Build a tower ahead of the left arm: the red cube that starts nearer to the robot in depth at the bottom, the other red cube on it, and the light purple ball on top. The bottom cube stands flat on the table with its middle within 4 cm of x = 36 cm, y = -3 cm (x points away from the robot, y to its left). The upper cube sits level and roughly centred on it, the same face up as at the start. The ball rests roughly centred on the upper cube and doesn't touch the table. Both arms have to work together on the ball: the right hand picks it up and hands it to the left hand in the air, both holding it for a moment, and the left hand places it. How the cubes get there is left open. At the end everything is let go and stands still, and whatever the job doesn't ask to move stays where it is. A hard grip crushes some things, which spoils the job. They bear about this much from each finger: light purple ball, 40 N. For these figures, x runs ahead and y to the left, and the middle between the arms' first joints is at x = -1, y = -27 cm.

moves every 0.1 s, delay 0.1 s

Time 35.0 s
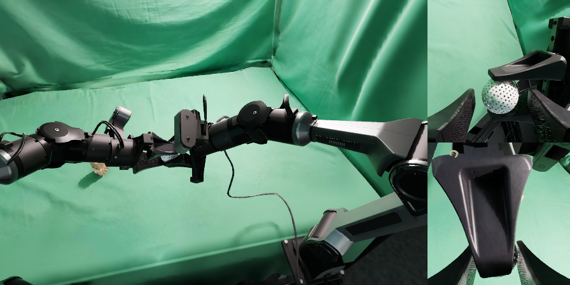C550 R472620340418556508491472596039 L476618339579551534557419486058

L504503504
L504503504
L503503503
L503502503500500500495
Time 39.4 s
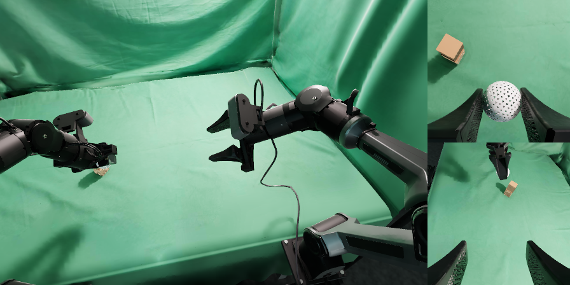C550 R497613342417556508491473596061 L430636347513588545598480510039

L480509507498495511500
L481509506498495510500
L484507505498496509500
L488505502498497507500
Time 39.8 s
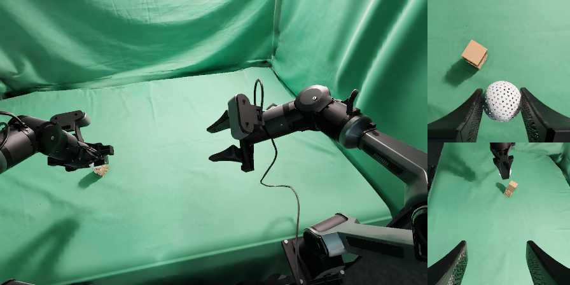C550 R497613342417556508491473596061 L424639349503590545598489515039

L490504501498498506500
L491504501498498505500
L492504501498498505500
L492504501498498505500
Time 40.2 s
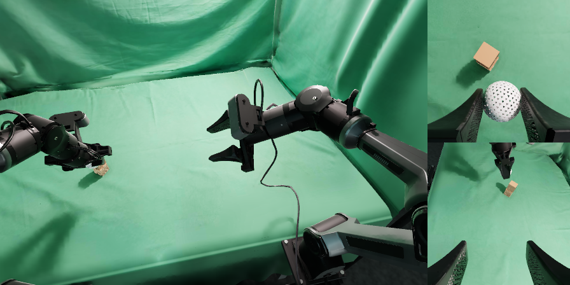C550 R497613342417556508491473596061 L421640350496590543598495518039

L491504501498498505500
L492503501498499505500
L495502500499499504500
L497501499
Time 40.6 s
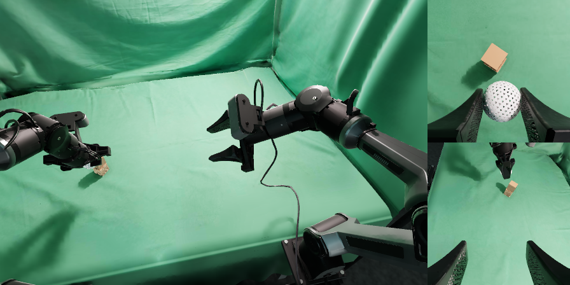C550 R497613342417556508491473596061 L419641350492591542598500520039

hold
hold
hold
hold
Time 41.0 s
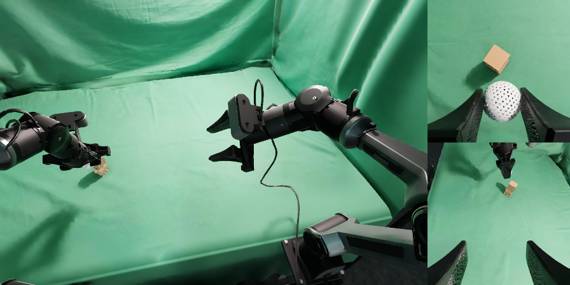C550 R497613342417556508491473596061 L418641351490590542598501520039

hold
hold
hold
L497503508
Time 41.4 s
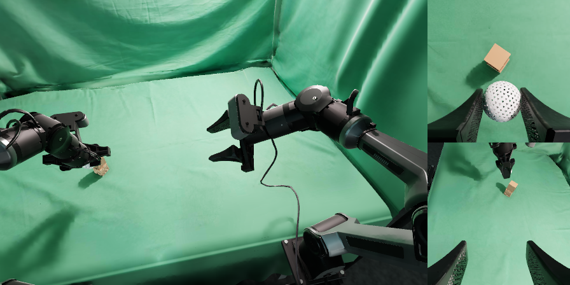C550 R497613342417556508491473596061 L418641350490590541598502520039

L495506517
L493508526
L492507529
L494505528
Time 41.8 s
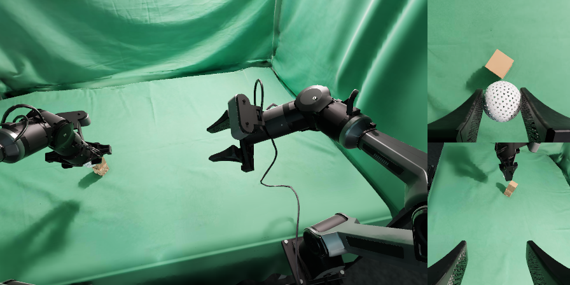C550 R497613342417556508491473596061 L416644354488591539598504521039

L495503524503501498500
L497503519503501498500
L498504515
L499505512
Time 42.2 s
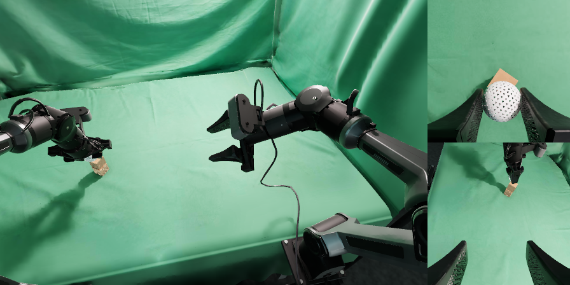C550 R497613342417556508491473596061 L414647360489591539598504520039

L499505511
L499503510
L500504509
L500504507
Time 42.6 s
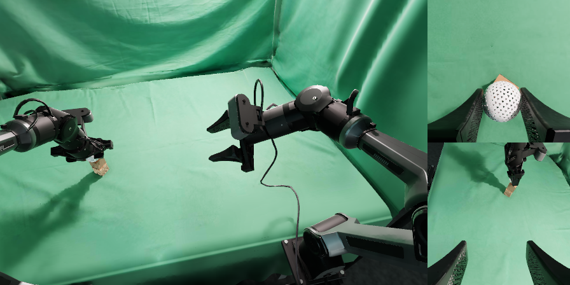C550 R497613342417556508491473596061 L414650362489591539598503520039

L500502506
L499501504
L499501503
L499501503
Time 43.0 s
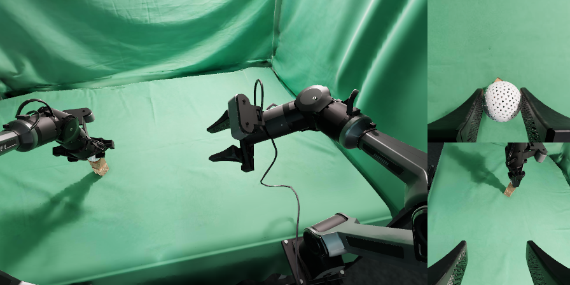C550 R497613342417556508491473596061 L415650363490591540598502520039

L499501502
L498500502
L499500502
hold
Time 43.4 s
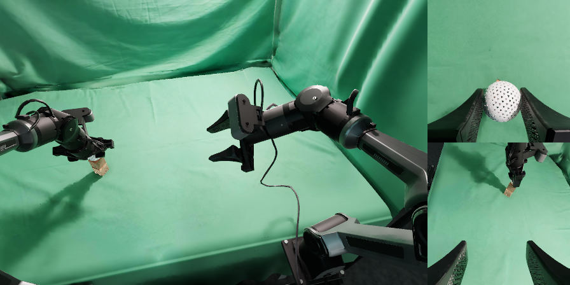C550 R497613342417556508491473596061 L414650363490591541598502520039

hold
hold
hold
L500500500499500500523
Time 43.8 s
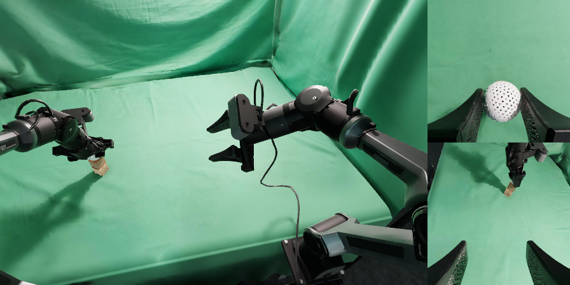C550 R497613342417556508491473596061 L414650364490591541598502520039

L500501499499500500523
L500500499500500500514
hold
hold
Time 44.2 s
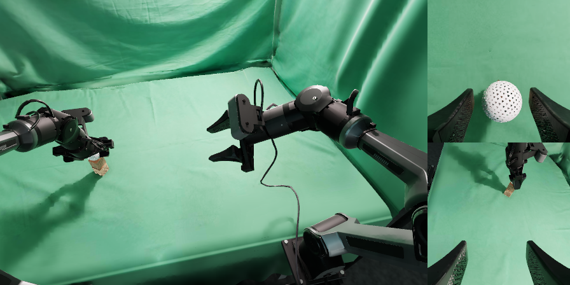C550 R497613342417556508491473596061 L414651364490591541598502520061

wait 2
L501487495
L502474491
L503458485
L505446482
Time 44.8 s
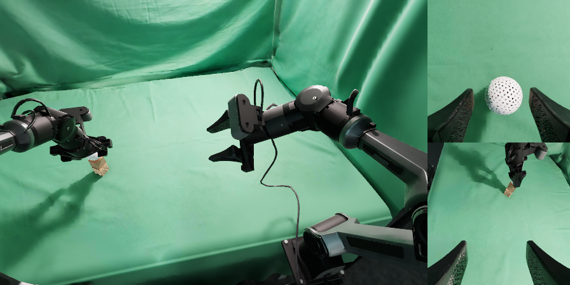C550 R497613342417556508491473596061 L414647362490591541598502520061

L506446482
L506452483
L504469488
L503483493
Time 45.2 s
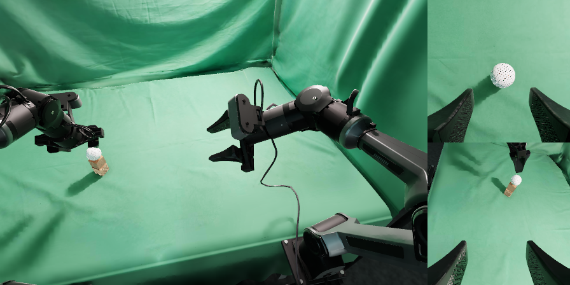C550 R497613342417556508491473596061 L415632357489591541598502520061

L503492497
L503494499
L503494500
L503494500
L502494500
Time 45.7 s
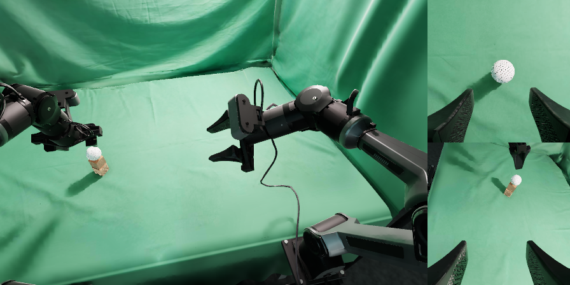C550 R497613342417556508491473596061 L415630356490591541598502520061

L501496500
hold
hold
hold
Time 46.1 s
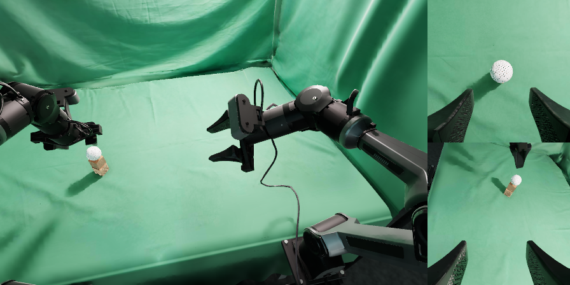C550 R497613342417556508491473596061 L416629356490591541598502520061

hold
hold
hold
hold
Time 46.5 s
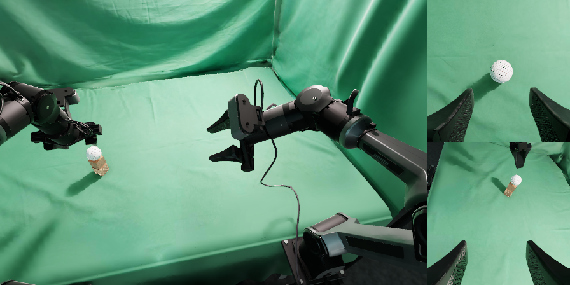C550 R497613342417556508491473596061 L416629356490591541598502520061

hold
hold
hold
hold
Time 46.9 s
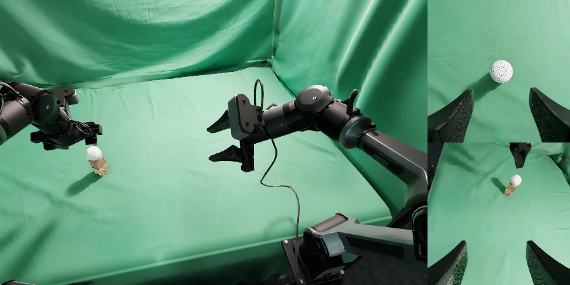C550 R497613342417556508491473596061 L416629356490591541598502520061

hold
hold
hold
hold
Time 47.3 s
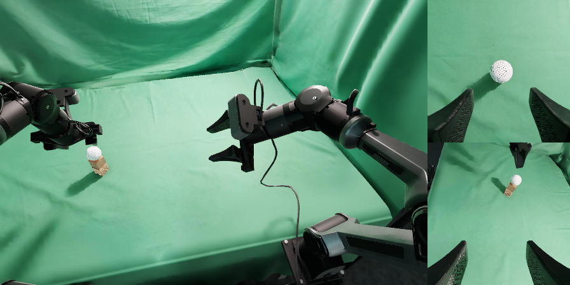C550 R497613342417556508491473596061 L416629356490591541598502520061

done
